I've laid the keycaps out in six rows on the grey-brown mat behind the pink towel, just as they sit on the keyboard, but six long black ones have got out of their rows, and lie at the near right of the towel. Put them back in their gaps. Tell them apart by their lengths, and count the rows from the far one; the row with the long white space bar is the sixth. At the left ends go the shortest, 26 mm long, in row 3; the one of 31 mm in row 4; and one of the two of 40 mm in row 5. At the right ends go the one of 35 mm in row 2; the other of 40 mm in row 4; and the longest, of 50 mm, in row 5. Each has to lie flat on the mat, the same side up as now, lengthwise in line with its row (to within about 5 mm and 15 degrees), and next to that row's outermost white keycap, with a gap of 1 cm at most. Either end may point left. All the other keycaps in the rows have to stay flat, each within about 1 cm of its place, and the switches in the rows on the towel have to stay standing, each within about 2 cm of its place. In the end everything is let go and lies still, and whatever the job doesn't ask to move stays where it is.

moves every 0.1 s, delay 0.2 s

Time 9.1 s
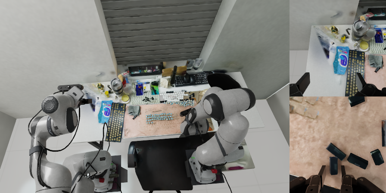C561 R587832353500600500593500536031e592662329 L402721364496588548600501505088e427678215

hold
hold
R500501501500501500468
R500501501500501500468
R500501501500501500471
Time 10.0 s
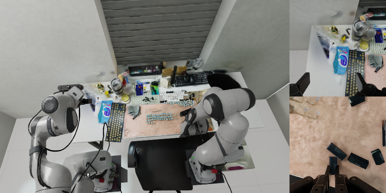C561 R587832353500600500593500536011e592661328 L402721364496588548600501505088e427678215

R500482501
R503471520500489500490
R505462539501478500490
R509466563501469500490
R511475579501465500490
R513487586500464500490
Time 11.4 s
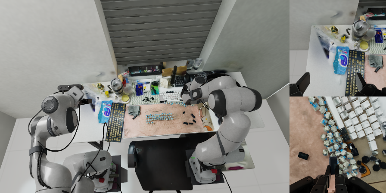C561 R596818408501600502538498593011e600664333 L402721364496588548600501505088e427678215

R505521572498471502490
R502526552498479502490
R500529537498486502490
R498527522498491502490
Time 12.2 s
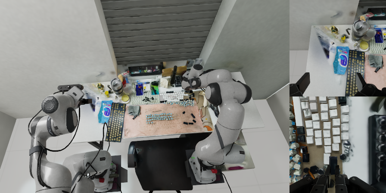C561 R600825437502600500501500600011e605680350 L402721364496588548600501505088e427678215

R496509504500497502490
R497508503500497502490
R497508503500498502490
R497508503500498502490
R497507503
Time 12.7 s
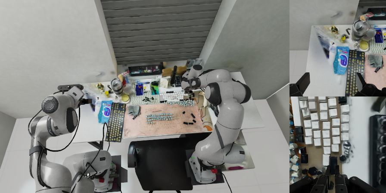C561 R600826437502600500500500600011e605681351 L402721364496588548600501505088e427678215

R498506503
R499503503
R499501502
hold
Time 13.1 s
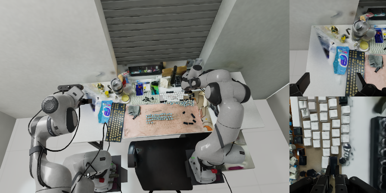C561 R599828437501600499498501600011e606682352 L402721364496588548600501505088e427678215

hold
hold
hold
hold
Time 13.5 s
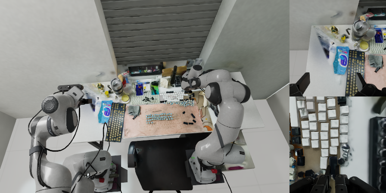C561 R599828438500600500498500600011e606683352 L402721364496588548600501505088e427678215

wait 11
R502500501
R504500503
R504500503
R504500503
R503503502
R503505501
R503507500
R502509499
R502509499
R501509499
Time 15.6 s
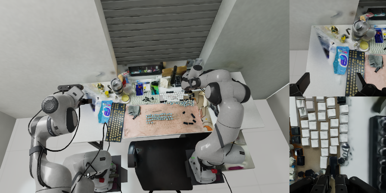C561 R599829438500600500499500600011e606683352 L402721364496588548600501505088e427678215

R501508500
R501506501
R501505501
R502505501
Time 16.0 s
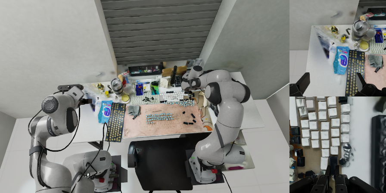C561 R599830437500600500499500600011e606683352 L402721364496588548600501505088e427678215

R502505501
R501504501
R501503501
R500502502
R501501502
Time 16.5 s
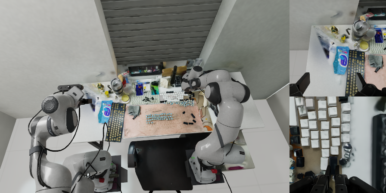C561 R599831437500600500499500600011e606684353 L402721364496588548600501505088e427678215

R501500502
R501499502
R500499502
R500499502
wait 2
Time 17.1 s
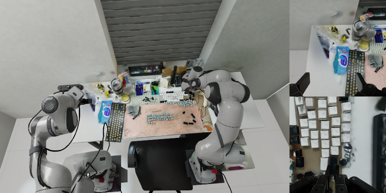C561 R600831437500600500499500600011e606684353 L402721364496588548600501505088e427678215

hold
hold
hold
R500501499499500500514
R500500500499500500507
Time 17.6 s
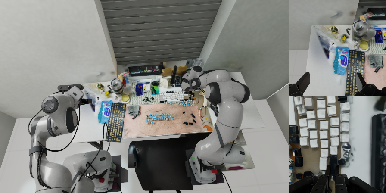C561 R600831438500600500498500600011e606684353 L402721364496588548600501505088e427678215

R500500499499500500507
hold
hold
hold
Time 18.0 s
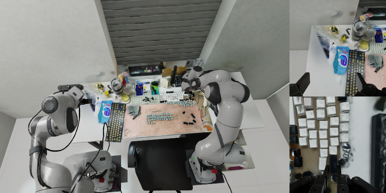C561 R600831438500600500498500600017e606684353 L402721364496588548600501505088e427678215

R500490499
R500480499
R501472481500513500514
R502466461500526501514
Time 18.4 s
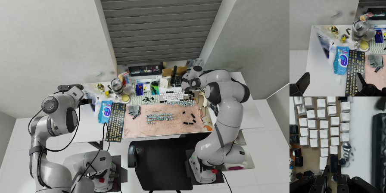C561 R600831438501600499498501600017e606683352 L402721364496588548600501505088e427678215

R504471434500537501511
R507477414500542501500
R508484402502545500500
R508487396502547500500
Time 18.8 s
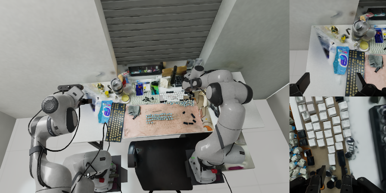C561 R601826431500600498521502598032e605678348 L402721364496588548600501505088e427678215

R508488394503547500500
R508487394503547500500
R507488406503543499500
R506490417503540499500
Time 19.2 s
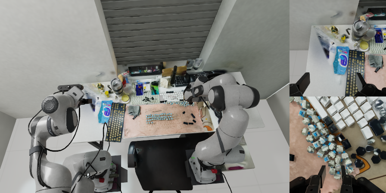C561 R603825404500600497560503580032e603667337 L402721364496588548600501505088e427678215

R503495440504530500500
R502500458504521500500
R502502476503513500500
R502503487503509500500
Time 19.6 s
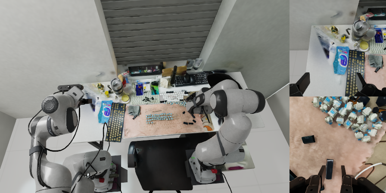C561 R604826382500600497584502555032e601662329 L402721364496588548600501505088e427678215

R501502494503506500500
R501503496503505500500
R501502496503504500500
R500501497503504500500
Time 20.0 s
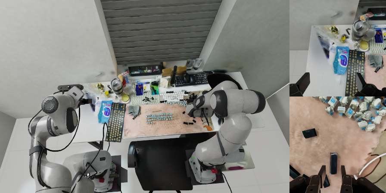C561 R604827378500600497587501550032e601661329 L402721364496588548600501505088e427678215

R500499497502504500500
R500499497502504500500
R500498497502504500500
R500498497502504500500
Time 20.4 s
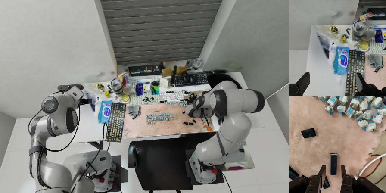C561 R604828378500600498587501550032e601662330 L402721364496588548600501505088e427678215

R500498497502503500500
R499498497
R499498498
R499498499
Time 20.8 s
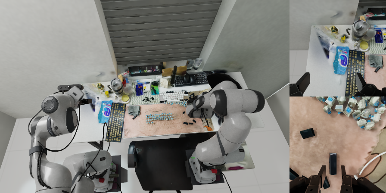C561 R605828378500600499588500547032e601662330 L402721364496588548600501505088e427678215

R499497500
R500497500
R500497500
R500498500
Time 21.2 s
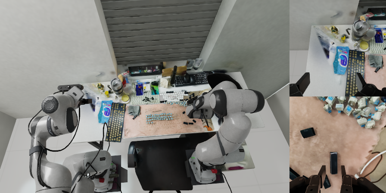C561 R605828377500600499588500547032e601662330 L402721364496588548600501505088e427678215

hold
hold
hold
hold
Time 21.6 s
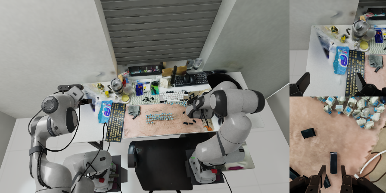C561 R605828378500600500588500547032e601662329 L402721364496588548600501505088e427678215

hold
R499504499
R499507499
R499511500
R500514500
R500515501
R501515502
R501513503
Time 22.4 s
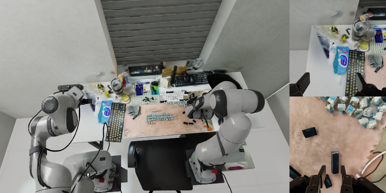C561 R604829377500600500588500547032e601662330 L402721364496588548600501505088e427678215

R502511504
R502510505
R502509505
R502508505
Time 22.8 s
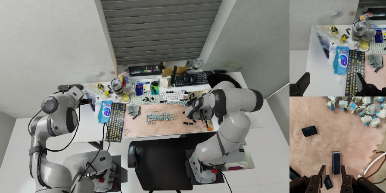C561 R604830376500600499588500547032e601663331 L402721364496588548600501505088e427678215

R502508505
R501507505
R501506505
R500504504
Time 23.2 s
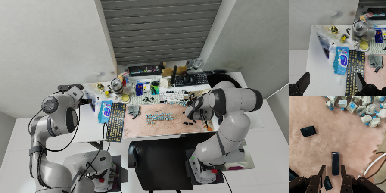C561 R604831376500600500588500547032e601664332 L402721364496588548600501505088e427678215

R500502502
hold
hold
R500498499
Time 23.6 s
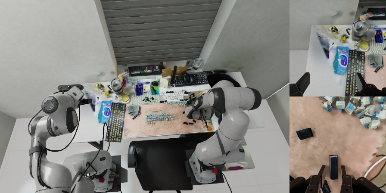C561 R604833378500600500588500547032e601665334 L402721364496588548600501505088e427678215

R500498499
R500498499
R500498499
R500498499
R500498499
R500498499
R500498499
R500498499
R500498499
R500498499
R500498499
R500499498
R500499498
R500499498
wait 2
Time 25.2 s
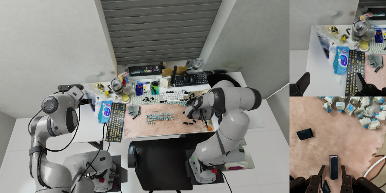C561 R604832378500600500588500547032e601665334 L402721364496588548600501505088e427678215

hold
hold
R500500500500499500468
R500500500500499500468
R500500500500500500471
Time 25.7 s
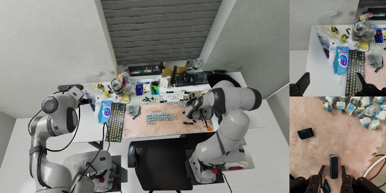C561 R604832377500600500588500547030e601665334 L402721364496588548600501505088e427678215

R500500500500500500480
R500500500500500500488
R500500500500500500488
R500490500500500500488
